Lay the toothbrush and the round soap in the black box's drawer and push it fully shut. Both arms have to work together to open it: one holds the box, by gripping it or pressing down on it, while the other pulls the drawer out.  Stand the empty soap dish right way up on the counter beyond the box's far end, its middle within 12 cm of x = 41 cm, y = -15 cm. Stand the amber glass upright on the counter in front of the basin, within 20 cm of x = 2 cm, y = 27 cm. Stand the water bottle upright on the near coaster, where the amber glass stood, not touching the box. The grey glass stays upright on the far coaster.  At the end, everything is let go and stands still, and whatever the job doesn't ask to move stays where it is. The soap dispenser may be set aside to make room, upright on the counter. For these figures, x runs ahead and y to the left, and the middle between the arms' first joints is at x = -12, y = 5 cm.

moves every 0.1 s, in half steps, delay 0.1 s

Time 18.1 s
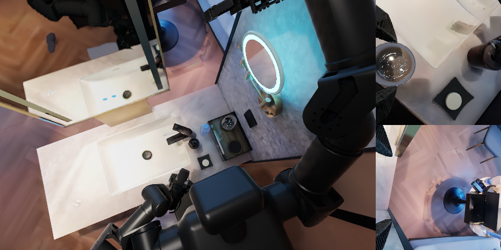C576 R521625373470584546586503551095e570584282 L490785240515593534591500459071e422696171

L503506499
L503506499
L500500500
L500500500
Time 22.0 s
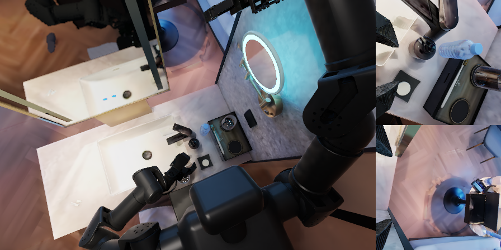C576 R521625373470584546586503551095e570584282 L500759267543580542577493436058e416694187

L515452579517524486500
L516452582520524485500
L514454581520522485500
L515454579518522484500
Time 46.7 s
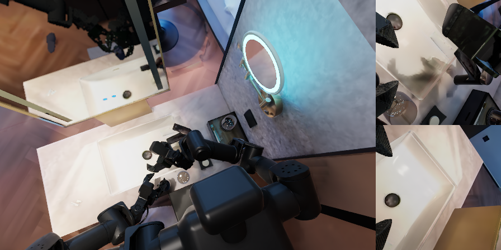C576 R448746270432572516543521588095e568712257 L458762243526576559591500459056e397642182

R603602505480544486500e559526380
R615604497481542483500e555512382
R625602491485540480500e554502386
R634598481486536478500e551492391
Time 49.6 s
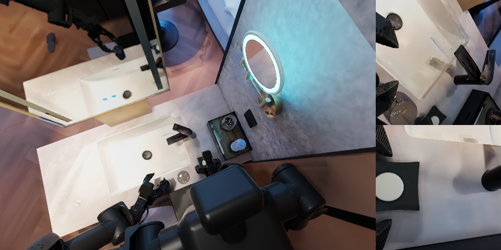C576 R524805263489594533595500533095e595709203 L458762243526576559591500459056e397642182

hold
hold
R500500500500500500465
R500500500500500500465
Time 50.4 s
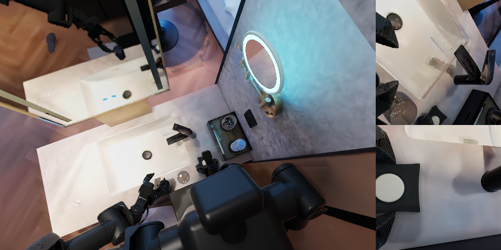C576 R524804263488594533595500533078e595708202 L458762243526576559591500459056e397642182

R500466500
R503440499
R501456503
R501486503e511502509
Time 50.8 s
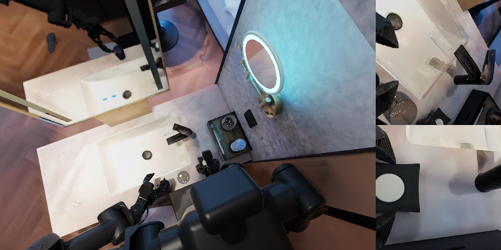C576 R524797262488594533594500533078e596708201 L458762243526576559591500459056e397642182

Re511504514
R503500503
hold
hold
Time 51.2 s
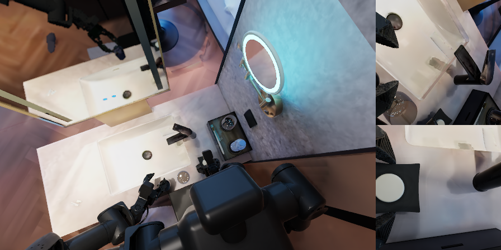C576 R524796262488594533595500533078e597708203 L458762243526576559591500459056e397642182

hold
R504494515e497504507
R510474555e491514525
R516446606504502500490e485524548
R517418642510502502490e480530563
R516402643513496506490e480526568
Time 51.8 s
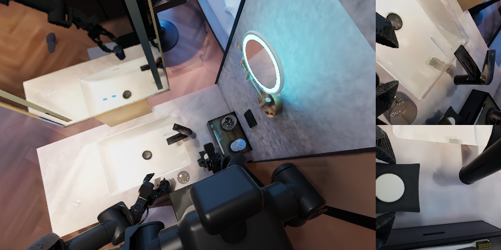C576 R526790274488594532594500534078e596710208 L458762243526576559591500459056e397642182

R516404624515494505490e484520561
R510432584514498504490e489512539
R502468538507500503490e494506517
R500492509
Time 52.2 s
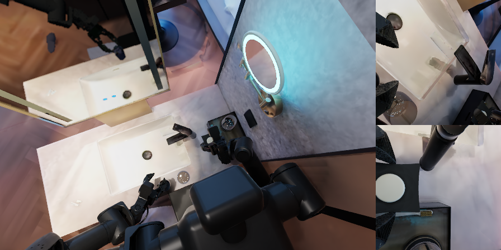C576 R529775294485591539593500536078e593714218 L458762243526576559591500459056e397642182

hold
hold
hold
R496504514e491504511
R485516544500496500490e480512539
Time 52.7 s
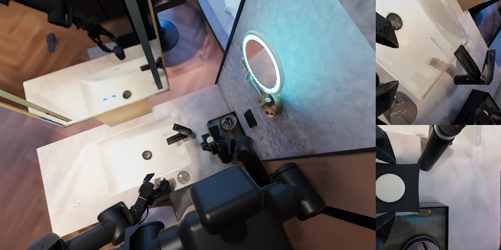C576 R529775294484591539593500537078e592714220 L458762243526576559591500459056e397642182

R470526585503492499490e467516577
R459526624504490500490e454516611
R454520646503488499490e446506634
R455504657503488499490e441492645
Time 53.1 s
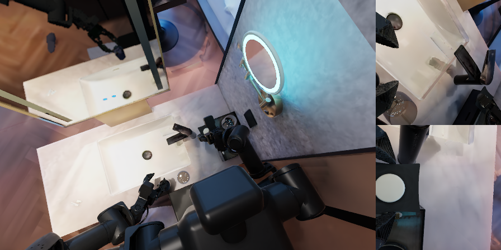C576 R524781311482591538591500542078e586716234 L458762243526576559591500459056e397642182

R459486655502490501490e443478641
R467474636500492500490e448468624
R476470607e457466599
R482474569500496500490e472474562
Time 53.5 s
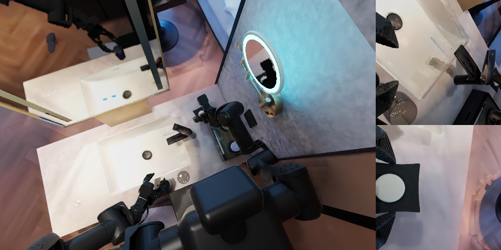C576 R517779341480591536587500548078e576713259 L458762243526576559591500459056e397642182

R490486531e486488527
R496496509
R496500498
hold
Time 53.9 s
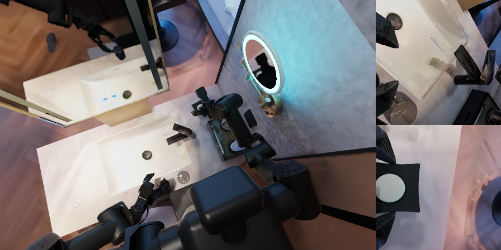C576 R516778345480591535587500550078e573710265 L458762243526576559591500459056e397642182

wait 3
R497512501e497500501
R491544500496502500490e493496506
R487580499492502499490e488494512
R495602498491502496490e485490518
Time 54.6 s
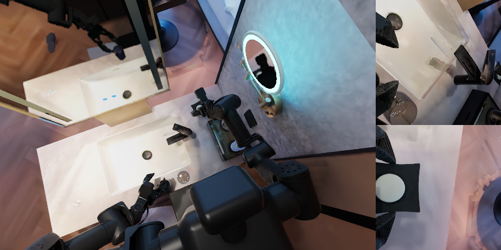C576 R514786345480592533587501549078e572710266 L458762243526576559591500459056e397642182

R504606495494500495490e485490518
R513590495494498493490e486490516
R513560495496498494490e491492511
R504522500e495496506
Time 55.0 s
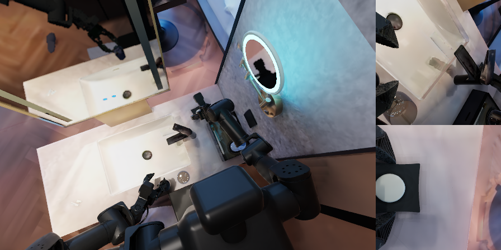C576 R516803344483594530587500549078e570709268 L458762243526576559591500459056e397642182

hold
hold
hold
hold
R500500500500500500517
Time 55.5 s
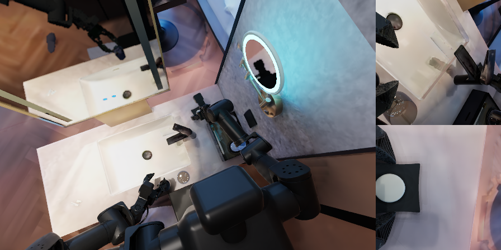C576 R516804344483594530587500549078e570708269 L458762243526576559591500459056e397642182

R500500500500500500517
R500500500500500500515
R500500500500500500508
hold
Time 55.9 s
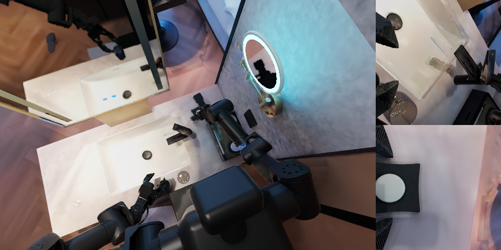C576 R516804344483594530587500549094e570708269 L458762243526576559591500459056e397642182

hold
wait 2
R500454500
R500406500
R498378510503500503460
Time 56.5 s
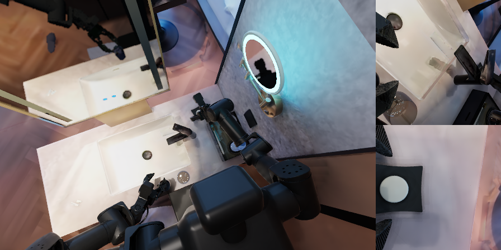C576 R516799343484594529587499550095e570708269 L458762243526576559591500459056e397642182

R499378508503500503460e508496510
R495428506501500503460e506494511
R501476512502500501460
R504498502500502500466
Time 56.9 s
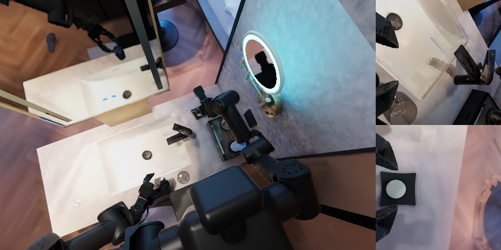C576 R515780344483594530587500550055e571708269 L458762243526576559591500459056e397642182

R504500500500502500476
R502500501500500500487
R500500500500500500495
hold
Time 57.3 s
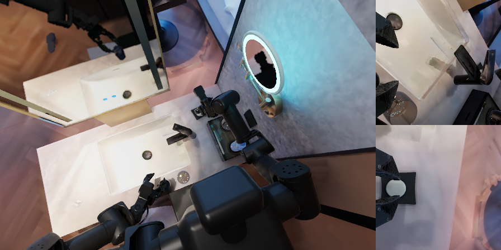C576 R515780344483594530587500550027e571708269 L458762243526576559591500459056e397642182

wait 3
R502500495e505504494
R508504482503502503500e514514473
R517508462506506505500e527528444
R531512442506510505500e539536419
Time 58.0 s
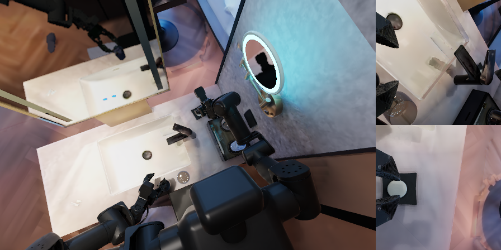C576 R516780343482593532588500548026e573710265 L458762243526576559591500459056e397642182

R542510427506512505500e546534402
R553500423508514506500e550528393
R556492420507514503500e551520391
R555488426506512501500e546510402
